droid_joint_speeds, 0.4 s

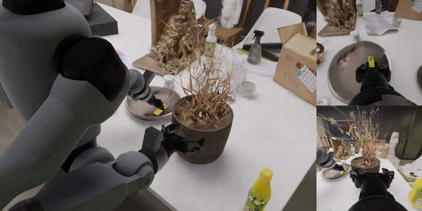R joints -131 75 36 135 10 6 -3, 311 -222 212, 96 14 -22, 15 -99 0, 102. L joints 44 -56 29 -102 -85 17 -70, 501 125 19, 62 8 -78, 12 -99 -1, 27. Camera -234 -636 806, 55 59 -59, 73 -68 0

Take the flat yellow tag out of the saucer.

[0.00, 0.00, 0.00, 0.00, 0.00, 0.00, 0.00, 0.00, -0.06, 0.03, -0.14, -0.25, -0.17, 0.16, -0.25, 0.85]
